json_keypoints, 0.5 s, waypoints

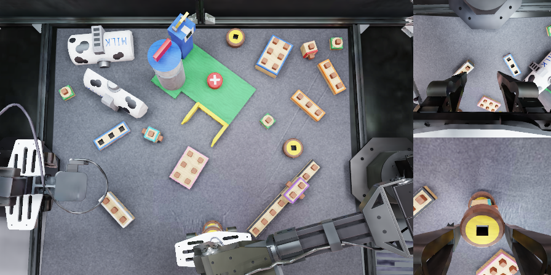R -138 -24 97, 0 -1 -100, -14 99 -1, 51. L -9 304 199, 0 -1 -100, 100 -1 0, 53. Camera 2 -9 844, 12 0 -99, 0 -100 0
{"right": {"points": [-138.5, -23.0, 216.6, -133.5, -58.9, 96.8, -143.4, 11.1, 96.3]}, "left": {"points": [-8.9, 305.3, 318.6, 27.5, 303.6, 198.6, -45.7, 303.9, 198.7]}}

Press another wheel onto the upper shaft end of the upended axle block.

{"right": {"points": [-138.9, -25.2, 224.5, -136.7, -37.9, 104.2, -144.4, -8.1, 104.9]}, "left": {"points": [-9.0, 305.3, 318.6, 27.7, 303.6, 198.5, -46.3, 304.0, 198.8]}}
